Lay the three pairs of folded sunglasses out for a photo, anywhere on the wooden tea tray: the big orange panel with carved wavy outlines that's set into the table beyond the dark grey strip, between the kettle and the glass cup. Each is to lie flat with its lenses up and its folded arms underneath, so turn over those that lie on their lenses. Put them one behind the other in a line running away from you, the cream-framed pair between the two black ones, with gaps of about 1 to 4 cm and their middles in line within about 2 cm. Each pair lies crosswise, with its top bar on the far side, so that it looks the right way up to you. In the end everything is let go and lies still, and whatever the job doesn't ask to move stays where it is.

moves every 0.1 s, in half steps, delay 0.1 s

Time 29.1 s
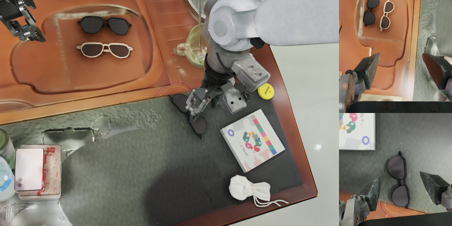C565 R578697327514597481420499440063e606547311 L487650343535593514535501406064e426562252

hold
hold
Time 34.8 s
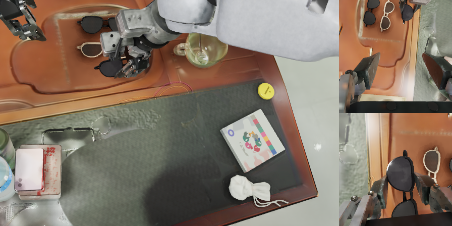C565 R522696349474596504468487594042e612577310 L487649343535593514534501406064e426562252

R447542514498544505490
R472566503498526501490
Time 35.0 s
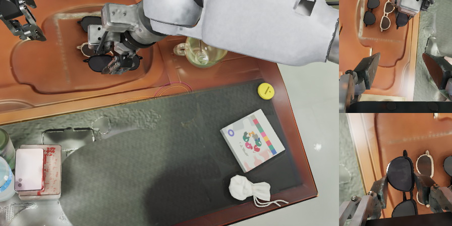C565 R516698352473596509484487598042e608582309 L487649343535593514534501406064e426562252

R488572495498508501490
R501556497
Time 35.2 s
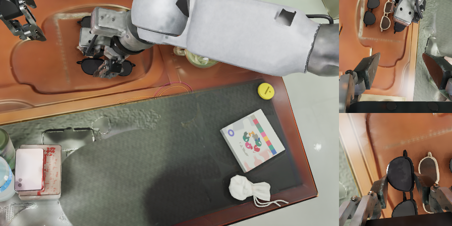C565 R514705352473596510491487599042e605587307 L487649343535593514534501406064e426562252

R507538501
R501516502500500500514
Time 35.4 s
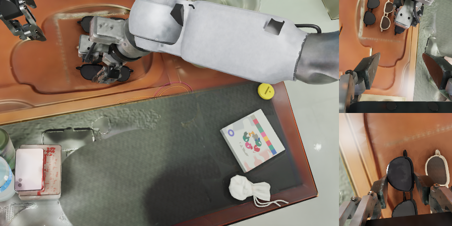C565 R514710351473596510492487599042e603591306 L487649343535593514534501406064e426562252

R503506501500500500512
R502500499500500500510
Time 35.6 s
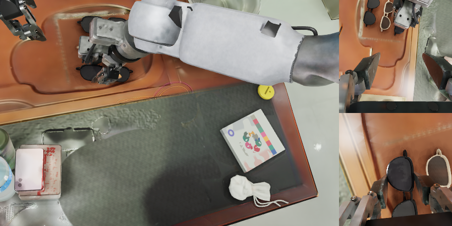C565 R514711352473596510492487599046e602591305 L487649343535593514534501406064e426562252

hold
hold
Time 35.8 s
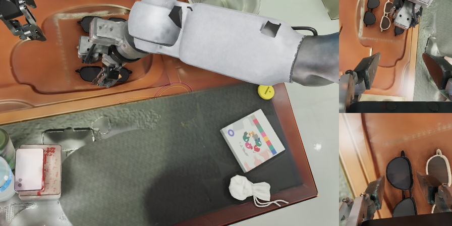C565 R514711352473596510492487599052e602591305 L487649343535593514534501406064e426562252

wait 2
R508478498
R513456495
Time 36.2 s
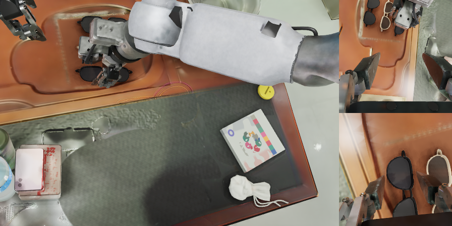C565 R514711351473596510492487599052e603591305 L487649343535593514534501406064e426562252

R512416498500500500513
R512388496500500500513
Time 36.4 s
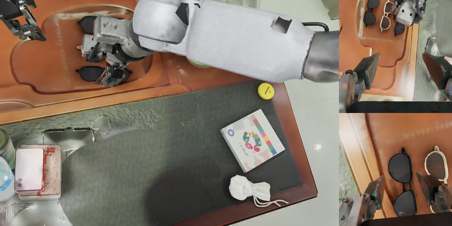C565 R516706351474596510492488599054e607588307 L487649343535593514534501406064e426562252

R504378500501498502526
R502384499501498502520
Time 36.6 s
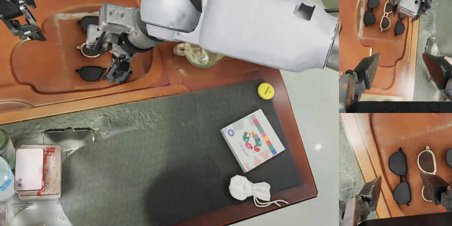C565 R518695350474596510492488599065e611581309 L487649343535593514534501406064e426562252

R501416497501498502520
R500440500501498502511
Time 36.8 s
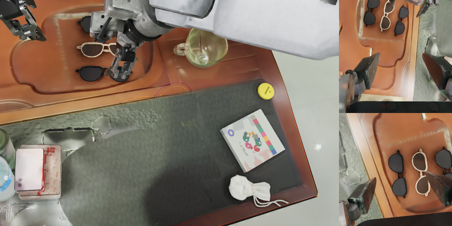C565 R518684350473596510492487599080e615575310 L487649343535593514534501406064e426562252

R504476498500500500506
R504490503
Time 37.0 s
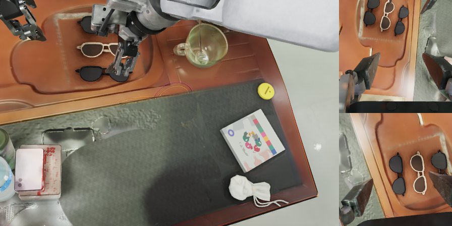C565 R518680350473596510492487599087e616571311 L487649343535593514534501406064e426562252

hold
hold
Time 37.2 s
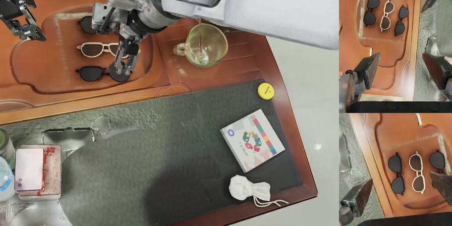C565 R518679350473596510492487599088e616570311 L487649343535593514534501406064e426562252

hold
hold
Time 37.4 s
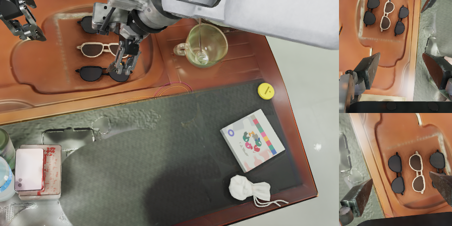C565 R518679350473596510492487599088e616570311 L487649343535593514534501406064e426562252

hold
hold
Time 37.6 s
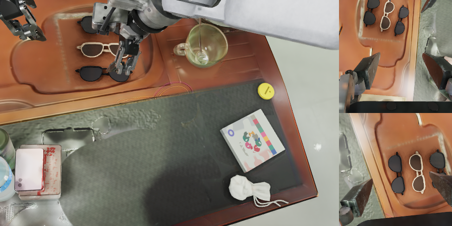C565 R518679350473596510492487599088e616570311 L487649343535593514534501406064e426562252

hold
hold
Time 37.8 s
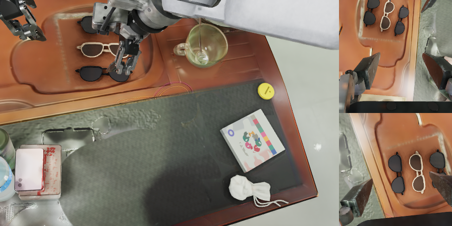C565 R518679350473596510492487599088e616570311 L487649343535593514534501406064e426562252

hold
hold
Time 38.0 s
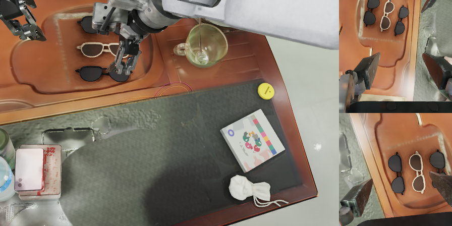C565 R518679350473596510492487599088e616570311 L487649343535593514534501406064e426562252

hold
hold
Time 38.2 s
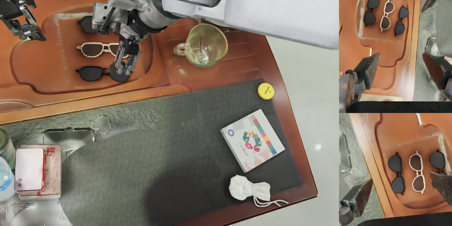C565 R518679350473596510492487599088e616570311 L487649343535593514534501406064e426562252

hold
hold
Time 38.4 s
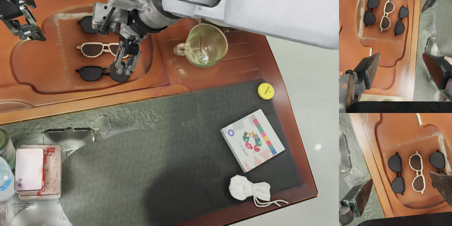C565 R518679350473596510492487599088e616570311 L487649343535593514534501406064e426562252

done
